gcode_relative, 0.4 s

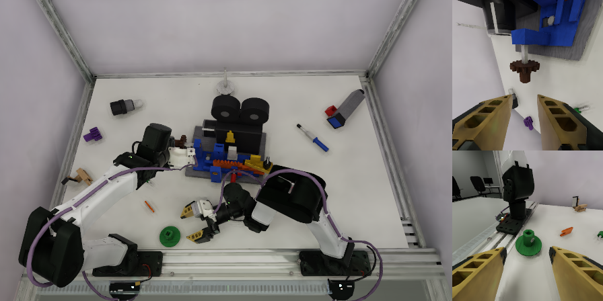R 98 130 57, -30 94 -16, 95 30 -1, 60. L 326 192 136, 68 -7 -73, -72 9 -68, 36. Camera -159 -4 966, 49 2 -87, 0 -100 -2

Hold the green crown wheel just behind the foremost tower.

T1 G91 G1 X0.3 Y9.1 Z-6.3 A-0.7 B-0.1 C-1.0 S58.9
T2 G91 G1 X0.0 Y0.0 Z0.0 A0.0 B0.0 C0.0 S36.4
